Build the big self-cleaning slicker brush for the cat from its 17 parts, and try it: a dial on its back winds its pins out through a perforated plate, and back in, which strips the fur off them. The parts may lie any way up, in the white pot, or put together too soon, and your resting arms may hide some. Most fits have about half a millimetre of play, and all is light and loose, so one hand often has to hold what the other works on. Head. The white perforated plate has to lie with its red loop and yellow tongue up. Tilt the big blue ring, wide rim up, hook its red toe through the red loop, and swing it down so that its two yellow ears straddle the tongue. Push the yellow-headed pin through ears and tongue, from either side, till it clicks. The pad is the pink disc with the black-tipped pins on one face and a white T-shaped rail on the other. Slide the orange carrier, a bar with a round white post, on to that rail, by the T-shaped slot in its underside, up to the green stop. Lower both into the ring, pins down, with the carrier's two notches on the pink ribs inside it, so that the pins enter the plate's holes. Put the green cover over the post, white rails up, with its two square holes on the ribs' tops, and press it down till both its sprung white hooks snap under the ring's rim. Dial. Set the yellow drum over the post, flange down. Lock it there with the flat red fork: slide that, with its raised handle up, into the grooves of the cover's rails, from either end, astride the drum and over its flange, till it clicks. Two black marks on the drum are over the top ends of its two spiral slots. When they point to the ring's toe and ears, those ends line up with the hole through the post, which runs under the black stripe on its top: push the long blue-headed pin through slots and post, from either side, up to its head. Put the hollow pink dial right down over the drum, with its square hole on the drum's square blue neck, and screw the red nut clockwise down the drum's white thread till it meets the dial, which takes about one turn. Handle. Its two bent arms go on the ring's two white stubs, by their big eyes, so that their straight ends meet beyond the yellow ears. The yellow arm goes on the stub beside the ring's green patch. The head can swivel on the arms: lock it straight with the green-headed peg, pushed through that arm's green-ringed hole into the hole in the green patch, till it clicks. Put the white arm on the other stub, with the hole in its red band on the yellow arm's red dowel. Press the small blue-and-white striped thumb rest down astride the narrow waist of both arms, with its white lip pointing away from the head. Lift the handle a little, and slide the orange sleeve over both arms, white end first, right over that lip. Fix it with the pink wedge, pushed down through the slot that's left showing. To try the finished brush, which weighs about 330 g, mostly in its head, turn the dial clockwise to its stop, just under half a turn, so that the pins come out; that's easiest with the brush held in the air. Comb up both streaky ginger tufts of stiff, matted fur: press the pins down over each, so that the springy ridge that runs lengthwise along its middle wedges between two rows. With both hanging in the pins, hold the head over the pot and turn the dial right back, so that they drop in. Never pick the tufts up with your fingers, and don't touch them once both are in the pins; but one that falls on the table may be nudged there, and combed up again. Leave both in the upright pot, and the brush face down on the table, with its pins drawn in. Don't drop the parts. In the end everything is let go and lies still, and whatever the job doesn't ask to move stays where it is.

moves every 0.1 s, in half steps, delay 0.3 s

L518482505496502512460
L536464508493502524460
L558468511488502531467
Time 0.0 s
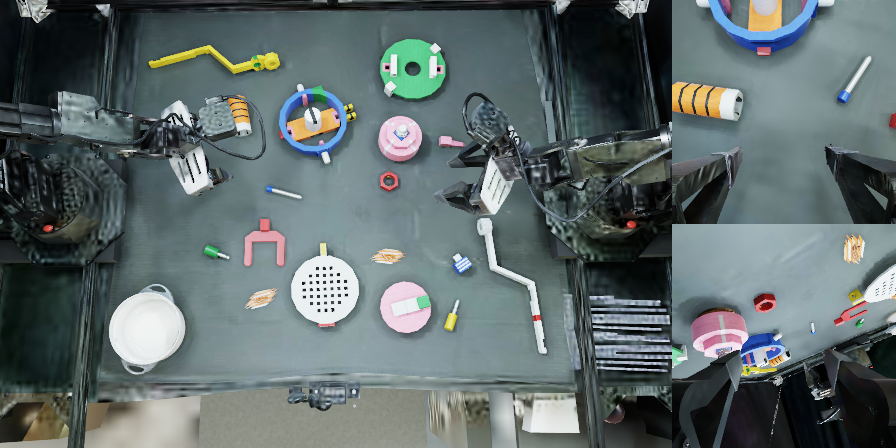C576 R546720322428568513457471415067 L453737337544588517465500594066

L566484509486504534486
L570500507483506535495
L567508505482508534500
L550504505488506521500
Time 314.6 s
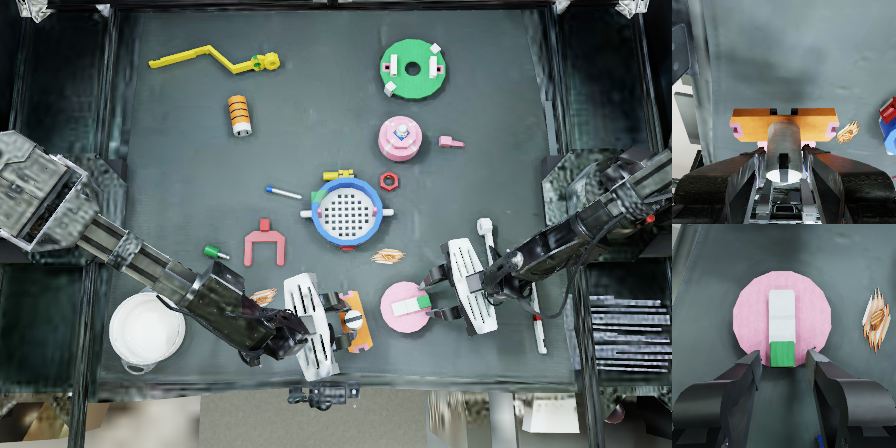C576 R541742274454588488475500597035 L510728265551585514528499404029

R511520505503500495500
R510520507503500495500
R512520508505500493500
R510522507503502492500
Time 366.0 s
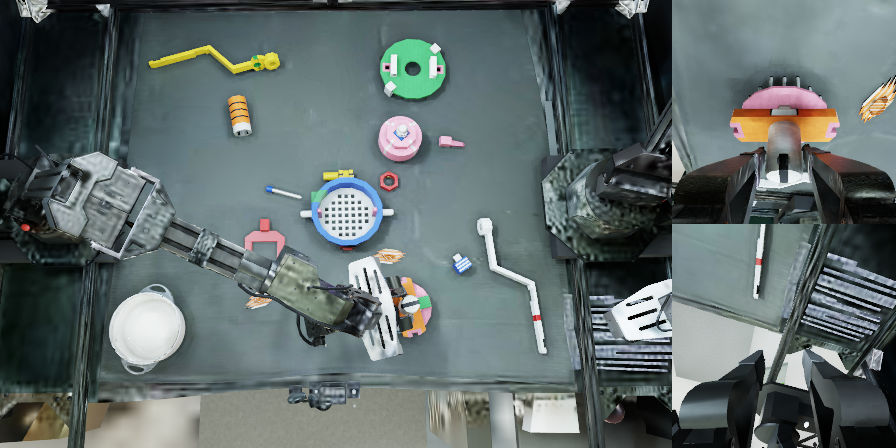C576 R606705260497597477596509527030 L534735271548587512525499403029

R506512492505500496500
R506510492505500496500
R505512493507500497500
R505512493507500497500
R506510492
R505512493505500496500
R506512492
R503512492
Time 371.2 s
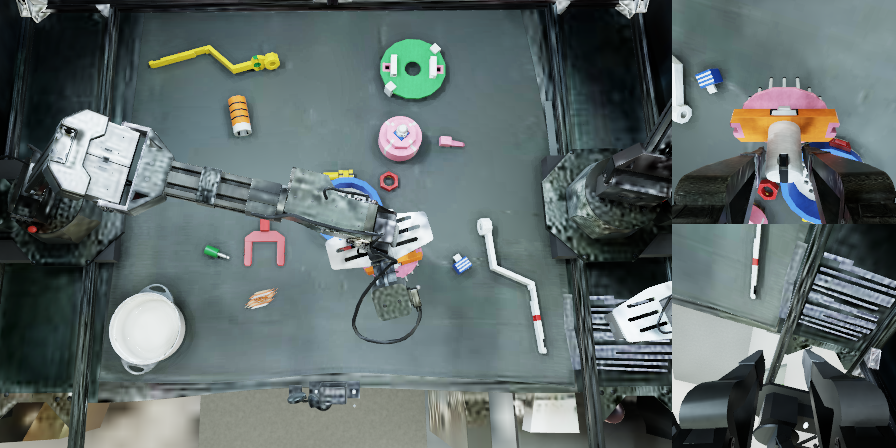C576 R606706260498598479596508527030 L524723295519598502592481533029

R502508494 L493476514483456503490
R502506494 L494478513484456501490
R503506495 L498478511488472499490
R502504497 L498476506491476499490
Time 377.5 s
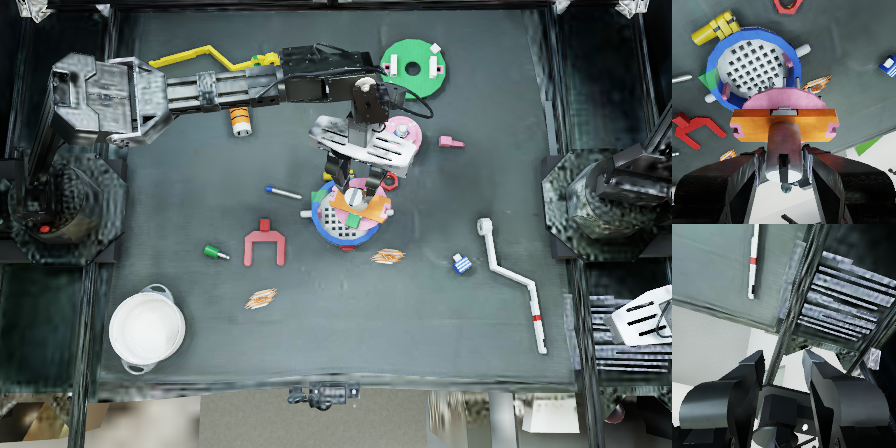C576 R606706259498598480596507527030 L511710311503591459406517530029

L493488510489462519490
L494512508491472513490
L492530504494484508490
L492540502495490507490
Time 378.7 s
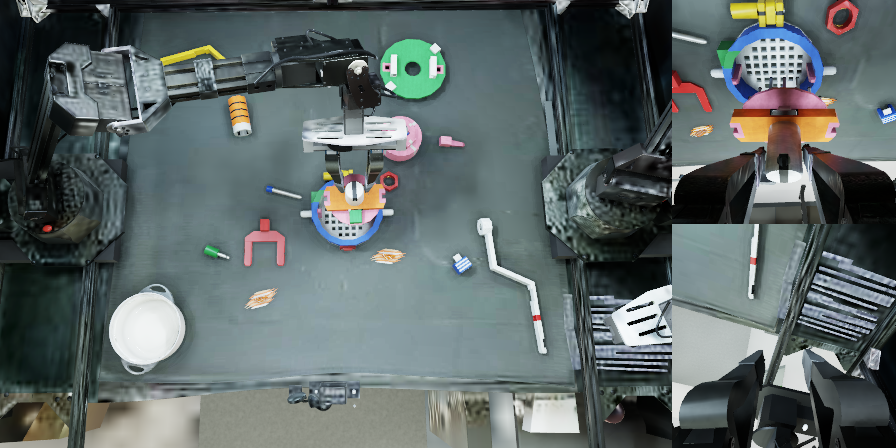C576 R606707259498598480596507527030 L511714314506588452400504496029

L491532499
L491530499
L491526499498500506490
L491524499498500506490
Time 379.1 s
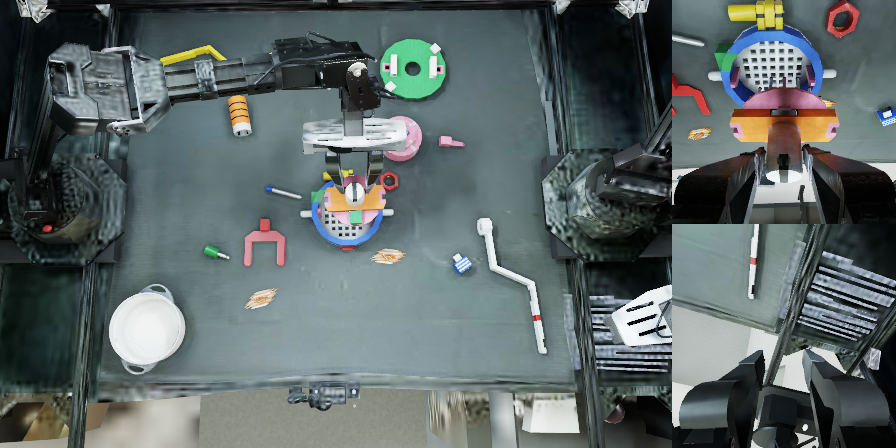C576 R606707259498598480596507527030 L511716314506588452400505496029

L491522496498500506490
L491522496498500506490
L491520499498502506490
L491520499498502506490
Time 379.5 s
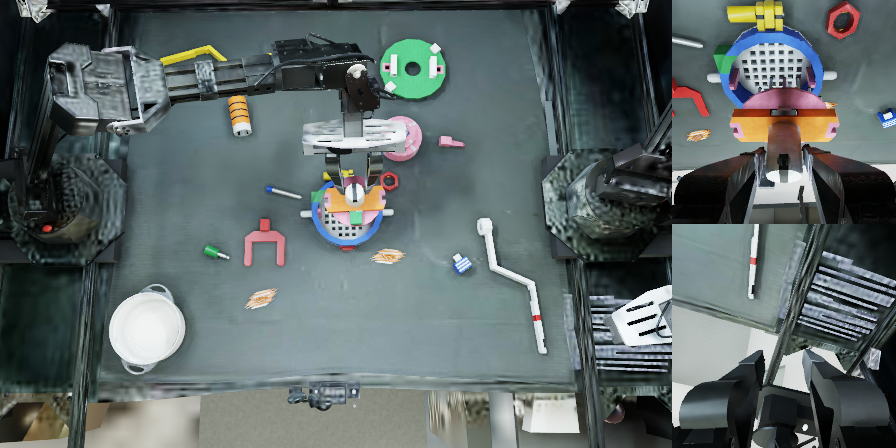C576 R606707259498598480596507527030 L511717314506588452400505495029

L492520497498502506490
L493520500
L492520497
L493518500
L492520497
L494518498
L494520498
L494518498
L494518498
L494518498
L494514498
L496510499
L494510498
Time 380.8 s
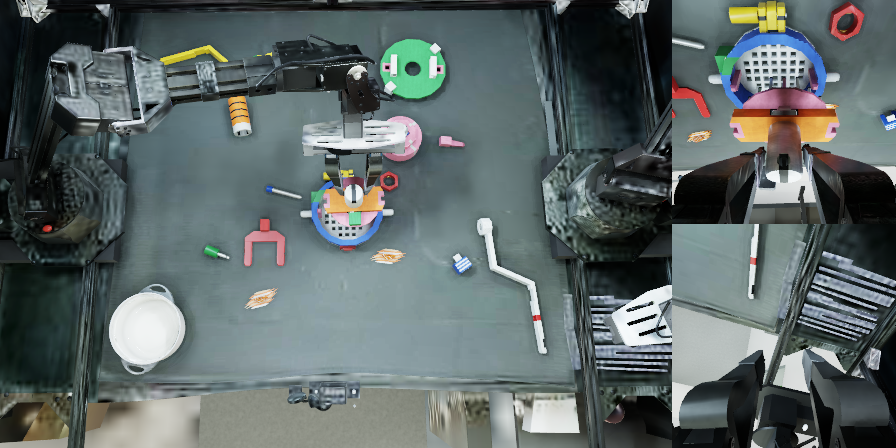C576 R606707259498598480596507527030 L510718313505588452400503496029

L497510498
L496508499
L496508499
L494506498
L496506499
L497508498
L493514500
L490522500498502503490
L487530501
L488530499497502505490
L487534501497500505490
L488534499495502504490
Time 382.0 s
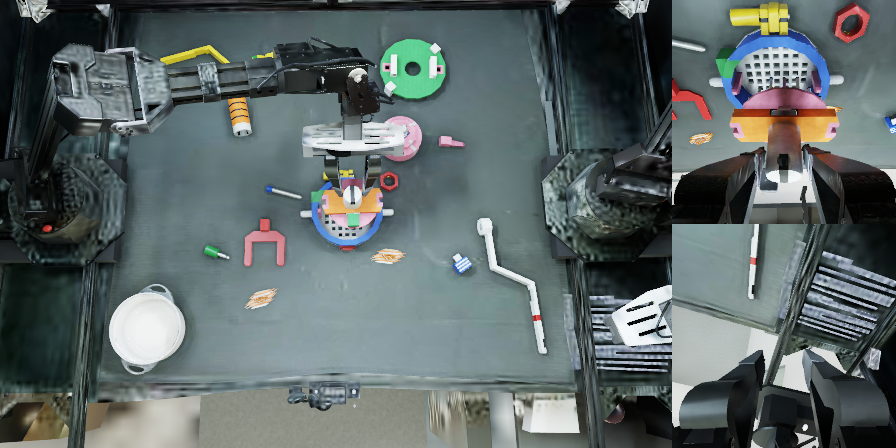C576 R606707259498598480596507527030 L510720313504588452400503497029

L490524500
L493522500
L493522500
L493524500
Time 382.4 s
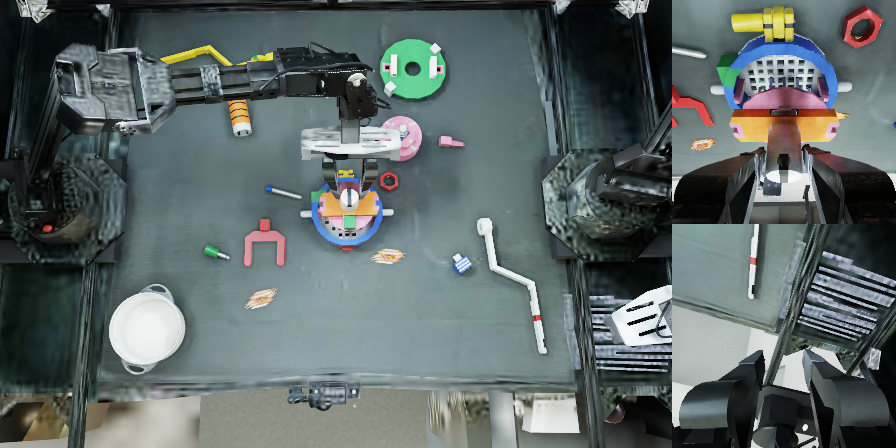C576 R606707259498598480596507527030 L509724314503587451400502498029

L493524500
L494522498
L493522500
L492518497
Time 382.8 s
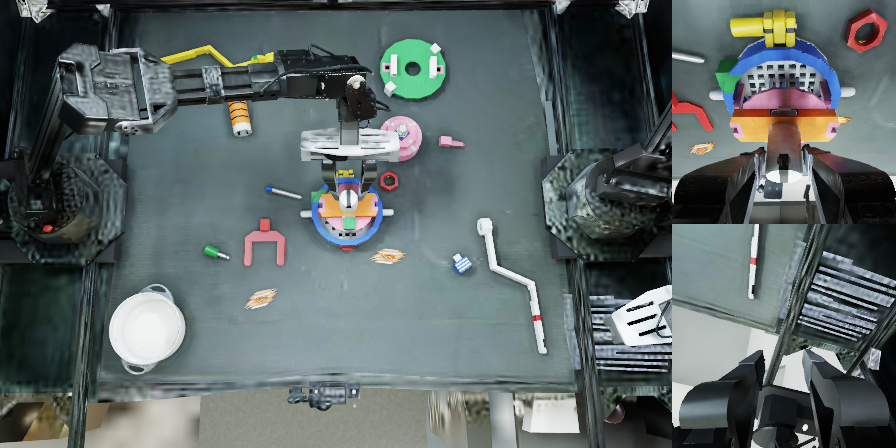C576 R606707259498598480596507527030 L508726314503587451400502498029

L493516500
L494510498
L493512500
L493510500
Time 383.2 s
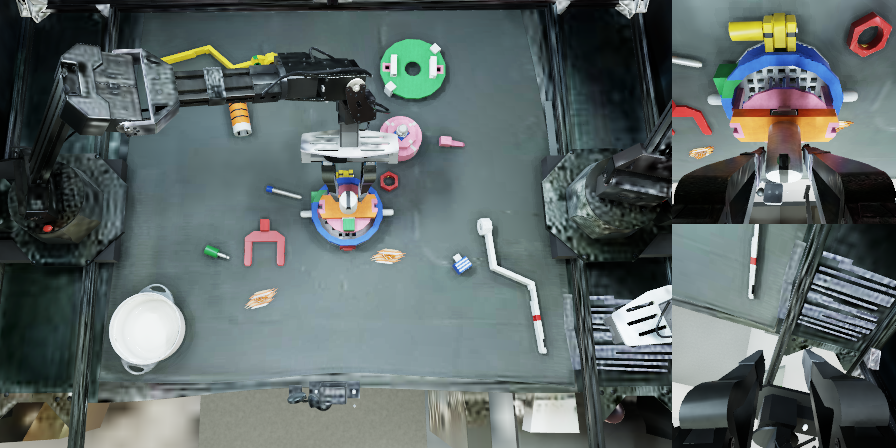C576 R606707259498598480596507527030 L508727314503587451400502498029

L493510500
L494510501
L494510501
L494510498
L494508498
L494508498
L496506499
L496508499
L496506499
L497506501
L497506501
L497504501
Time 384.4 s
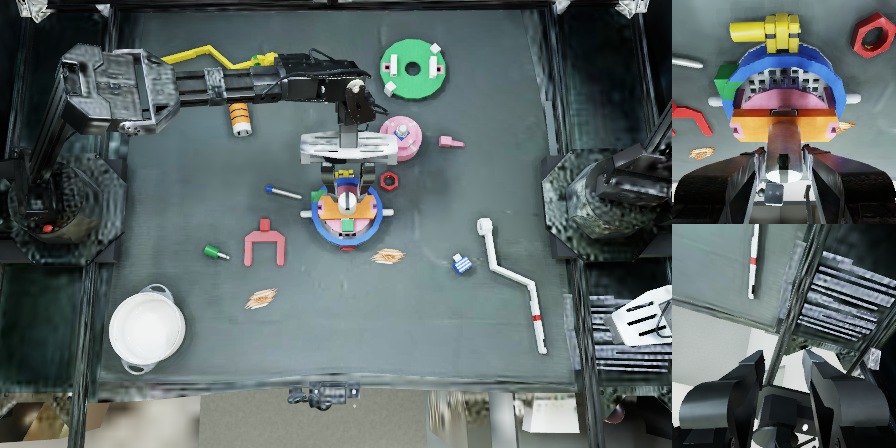C576 R606707259498598480596507527030 L508728313502587450400501498029

L497504501
L497504501
L498504499
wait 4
L502498501
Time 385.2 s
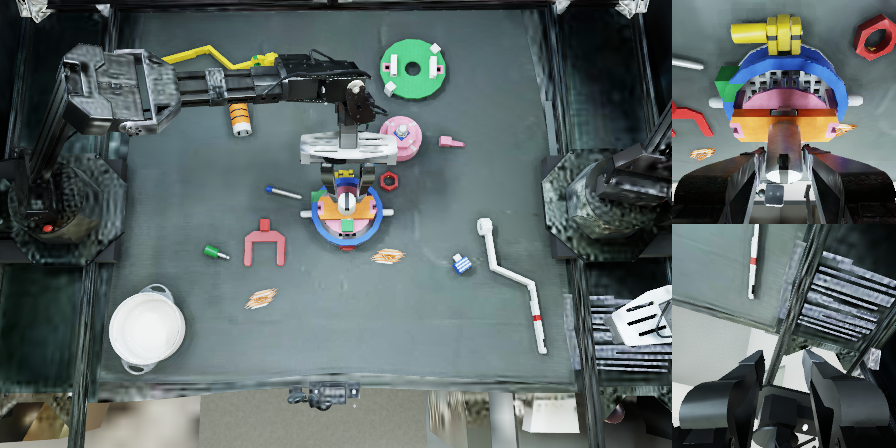C576 R606706259498598480596507527030 L508729314502586450400500497029

L502496501500498500490
L502494501
L502494501
L500496500
L500498500
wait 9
L503494499
L503490499
L504490501
L504492501
L506492502
L504494501
L504494501
L504494501
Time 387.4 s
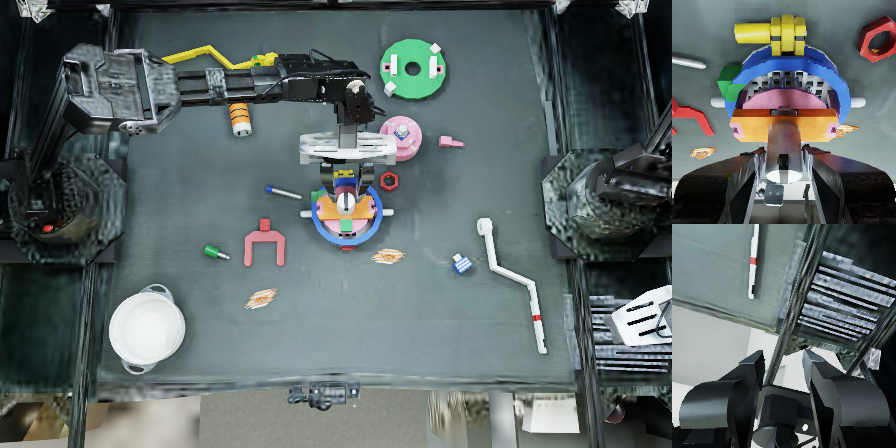C576 R606706259498598480596507527030 L508729314501586450400500497029

L504492501
L504496501
L504494501
L504494501
L504494501
L504494501
L504494501
L504494501
L504494501
L504494501
L504494501
L504494501
L504494498
L504494498
L504494498
L504494501
L503496499
L504494501
L504494501
L504494501
L504494498
L504494501
L504494501
L504490501
L507488500
L510488500
L509490501
L504494501
L503498499
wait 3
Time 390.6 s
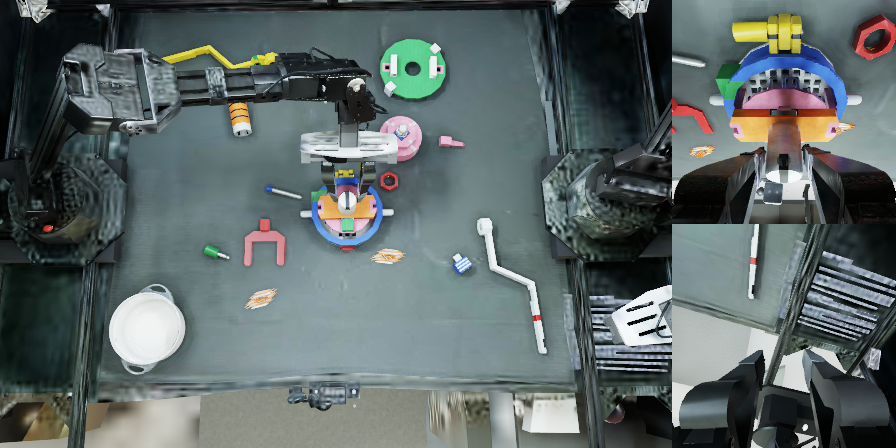C576 R606706259498598480596507527030 L508728314502586450400500497029

hold
L503502499
L501506498
L500510500499502497490
L498514499
L498514499
L497516498
L496518499
L496522499
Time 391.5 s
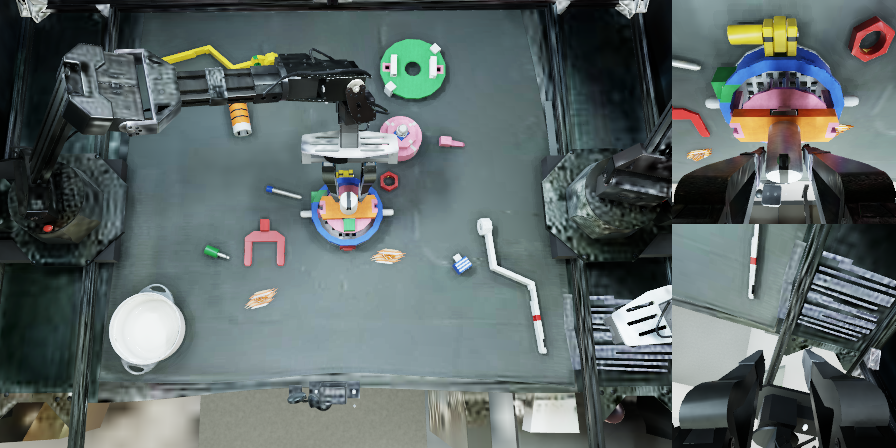C576 R606706259498598480596507527030 L509729314503587450400502497029

L494522498
L496524499
L494528498
L494528498
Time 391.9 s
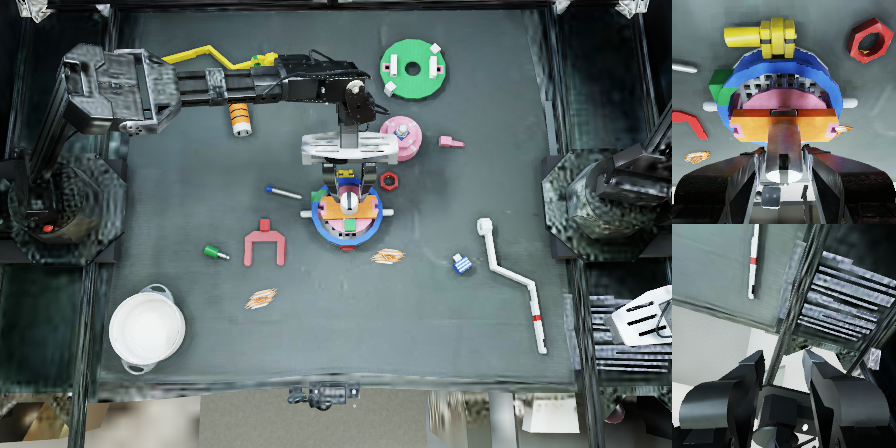C576 R606706259498598480596507527030 L509730314504587450400503497029

L494532498
L494536498
L493538500
L489538498
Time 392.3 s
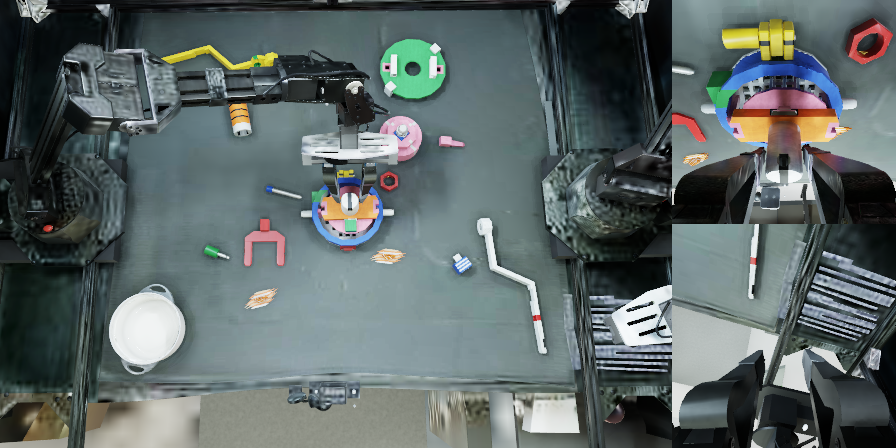C576 R606706259498598480596507527030 L509730314505586450400504497029

L500500500500500500490
hold
hold
hold
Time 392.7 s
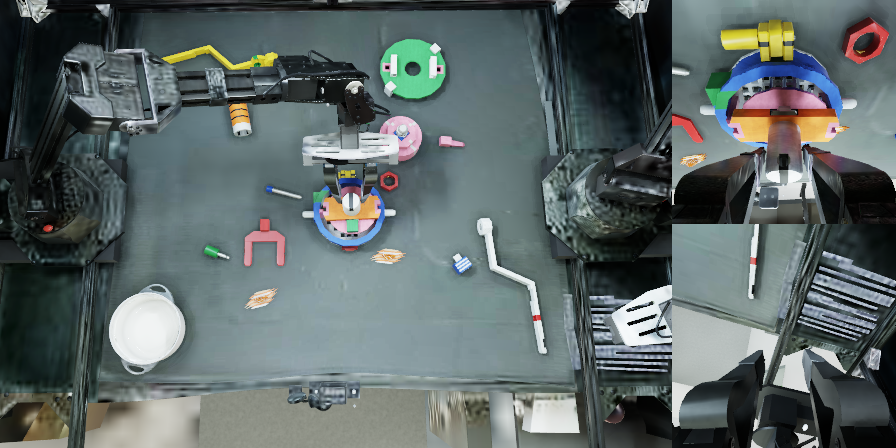C576 R606706259498598480596507527030 L510730314506586450400505497029

hold
L497500498
L497498498501500503490
L496500499
L494498498
L496496499498500503490
L497496498
L497498498
hold
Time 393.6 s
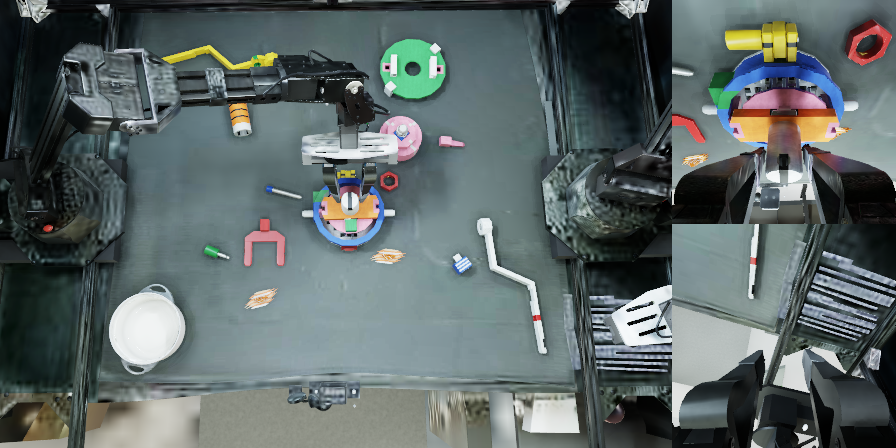C576 R606706259498598480596507527030 L509730314505586450400504497029

L504496498
L504498498
L504498498
hold
L504498501
L504498498
L504498498
L504498498
hold
L504498498
L504498498
L504496498
L503496499
hold
L504498498
L504498498
L504498498
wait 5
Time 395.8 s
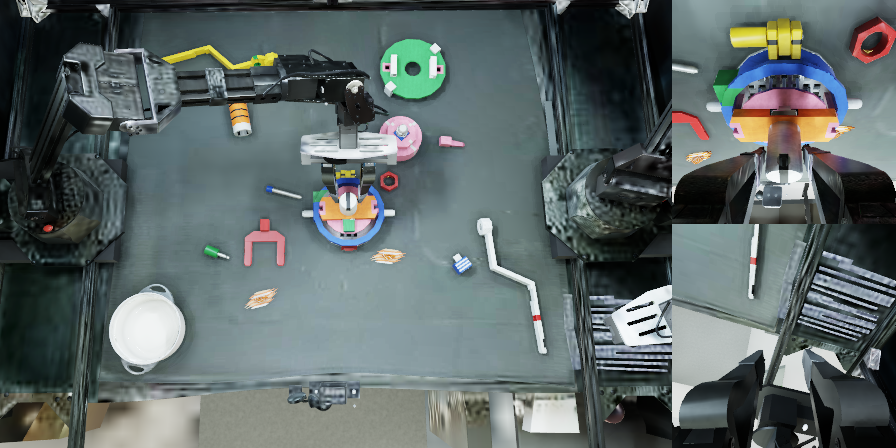C576 R606706259498598480596507527030 L509730314504586449400503497029

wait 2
L499504502
L499508502
L496510499
L496512499
L494514498
L494516498
L489518498
L489520498
L488518499
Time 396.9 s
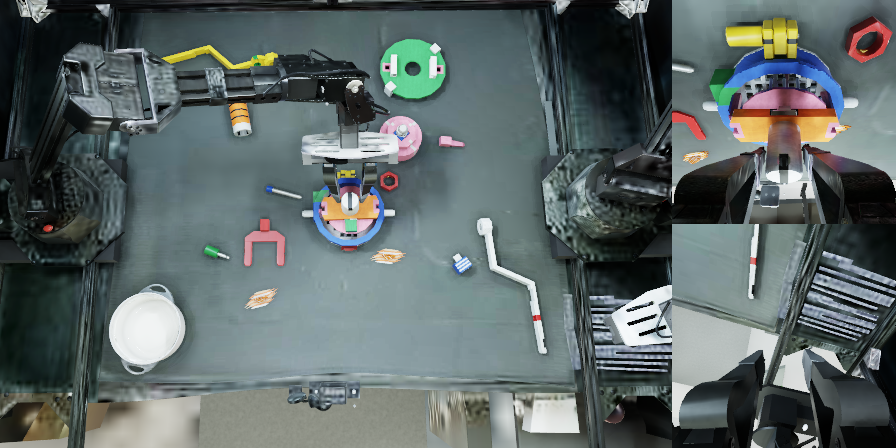C576 R606706259498598480596507527030 L509730314505586450400504496029

L491514499
L491512499
L492510497
L492512497
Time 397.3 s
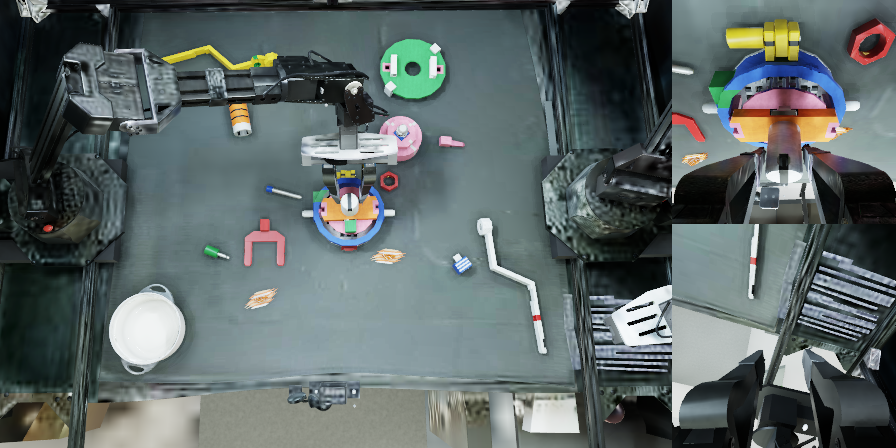C576 R606706259498598480596507527030 L509731314505586450400504496029

L492512497
L491512499
L492512497
L494508498
L494508498
L494508501
L494508498
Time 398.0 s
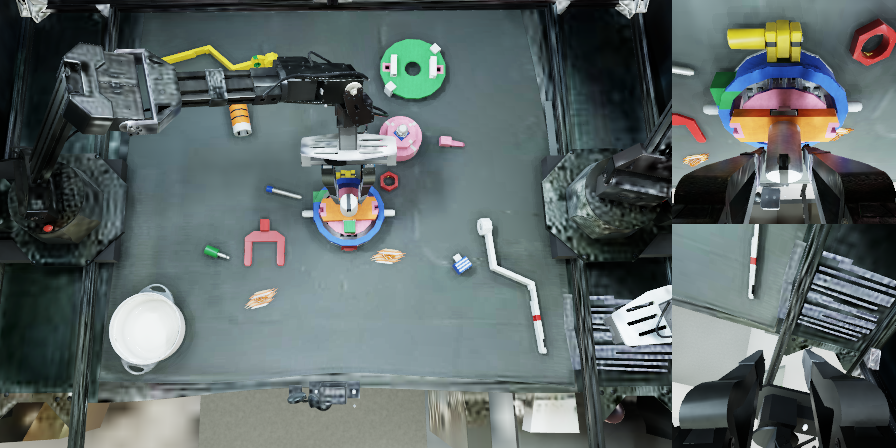C576 R606706259498598480596507527030 L508731314504586449400503497029

L494508501
L494506501
L494506501
L494508498
L496506499
L496504499
L496506499
L494506501
L496504499
L496506499
L496506499
L497504501
L497504501
L496510499
L496514499
L494518498499500504490
L494518498
L494520498501502506490
L497518498
L498518499
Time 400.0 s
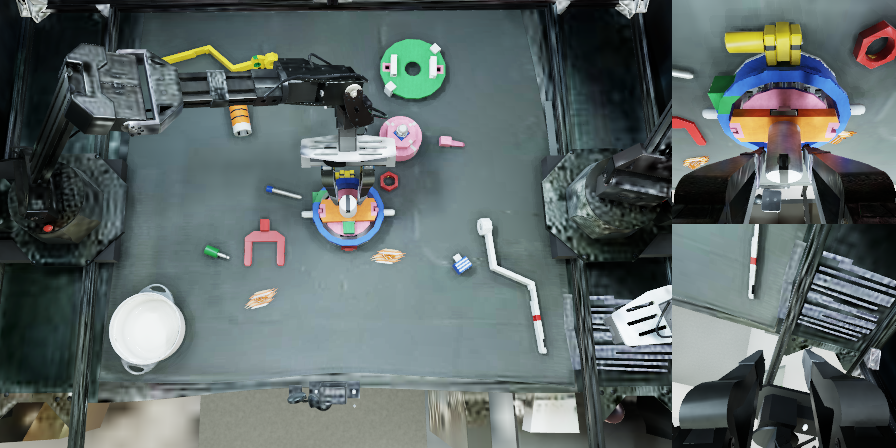C576 R606706259498598480596507527030 L508733313504586449400503497029

L500516500503502502490
L500518500
L500500500500500500490
hold
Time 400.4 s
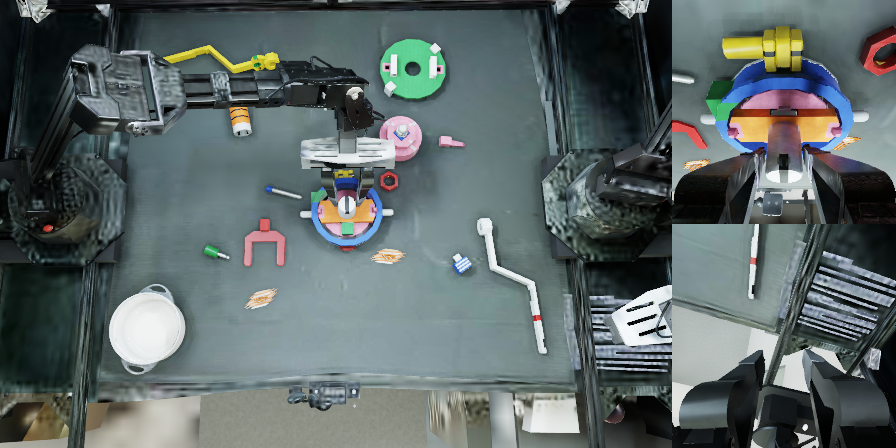C576 R606706259498598480596507527030 L508735314503586449400501497029

hold
hold
L500502500502500501514
L499502502500500500513
L500502500500500500511
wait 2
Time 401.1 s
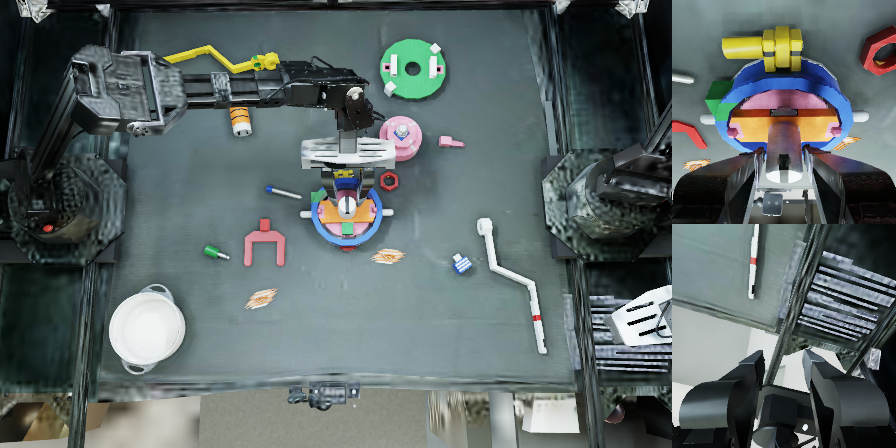C576 R606706259498598480596507527030 L508735314503586449400501497039

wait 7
R471500500500512500519 L500476507
R440498495500524500519 L499450516
R424498494503530499511 L501436520
R420496493503532499500 L489426536510502490500
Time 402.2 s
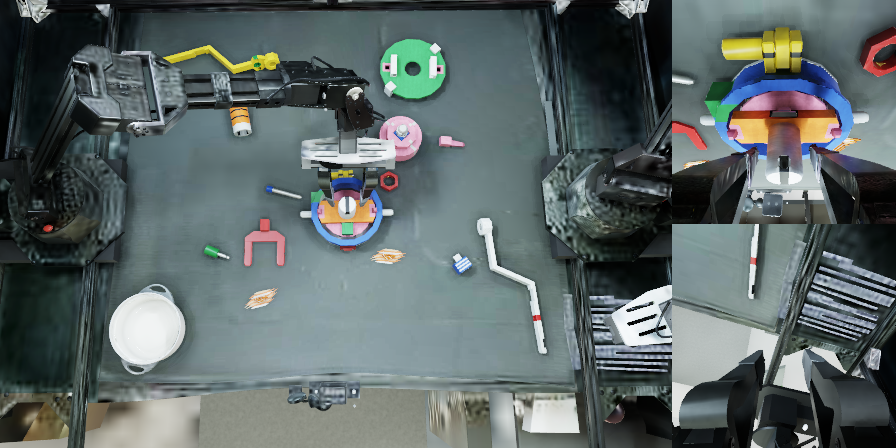C576 R606707259498598480596507526038 L508735313502586449400501497040

R420496496503530499500 L475424551515506481500
R421496499500530500500 L463428557519508479500
R416498505500530500500 L452438559521508480500
R416500510500530500500 L446446557523510482500
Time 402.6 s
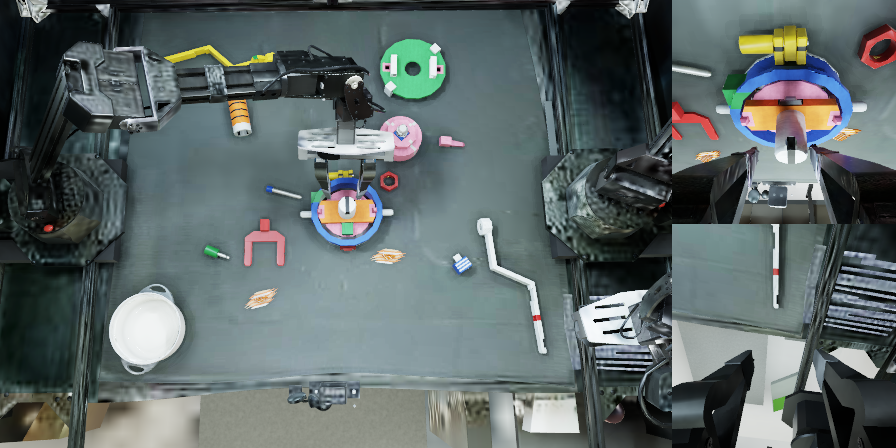C576 R593707259495598483600506508048 L505726317502588452400503500040

R415500514501530498500 L442452555523510482500
R440498510500522500500 L460464540516506487500
R441498515502520501500 L457468538516508487500
R435500521502522501500 L446470540521510488500
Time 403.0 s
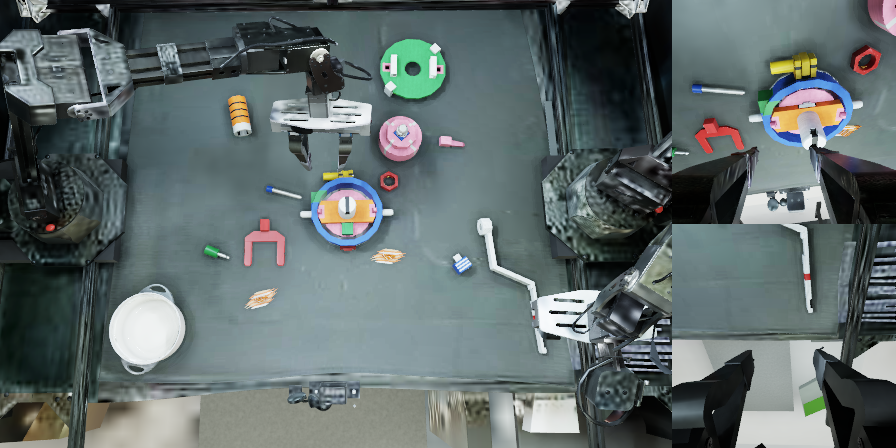C576 R579708261493599485599505489048 L496718327509592463401512507040

R419500529501530498500 L437464546525512485500
R437498524500522500500 L453472536518508488500
R439500528500520500500 L451478536517508490500
R437502532500522500500 L442480535520512489500
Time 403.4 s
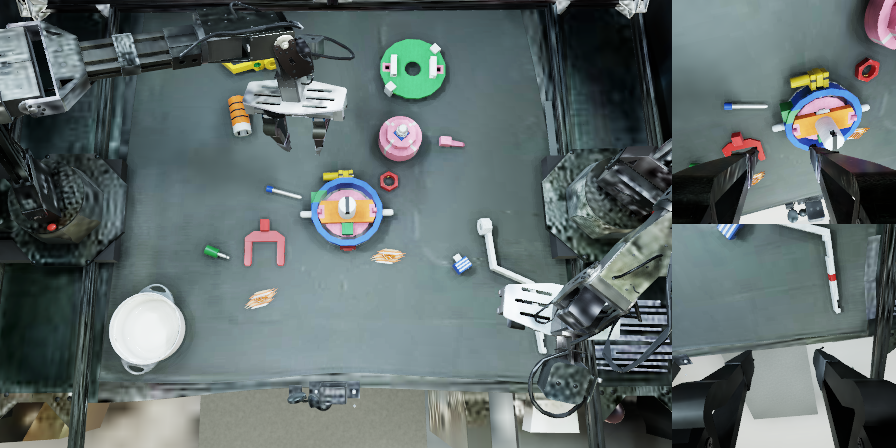C576 R568708264492599488597505476048 L487713333514595472403518514040

R426502541500528500500 L432476543524512490500
R441500532500522500500 L450480534518508491500
R446502536500520500500 L449488528519510494500
R443504543502520501500 L439490528522512493500
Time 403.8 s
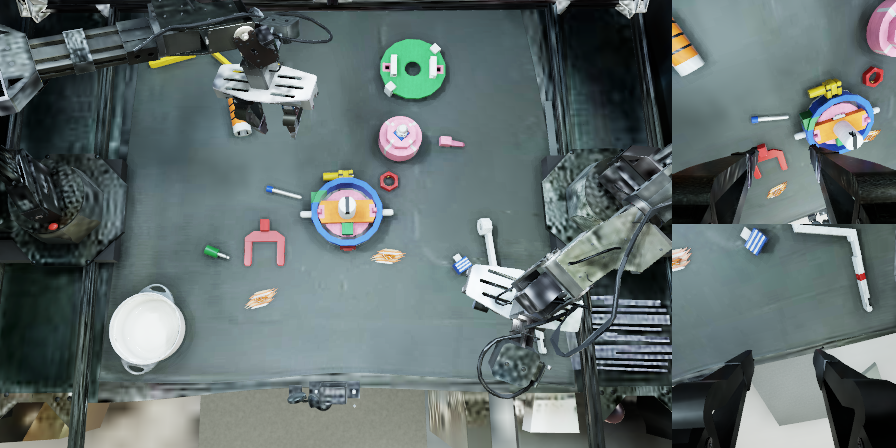C576 R558710269492599490593504462048 L478710339518597482405522523040

R434506554502526501500 L430490534525514493500
R446500543501520503500 L448492530518510495500
R452502545500518500500 L449498525517510497500
R450502551500520500500 L442502523519512496500
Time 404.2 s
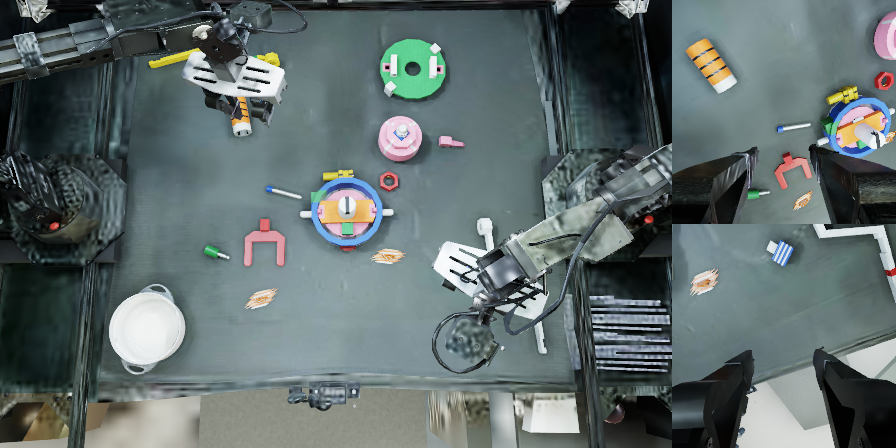C576 R548711276492599492587503451048 L468707343521597492408523532040

R441506564500524500500 L436500526522514496500
R453500550499520502500 L452500520517508497500
R459502552499518502500 L454502521516508499500
R457502555499520502500 L450506519517510500500
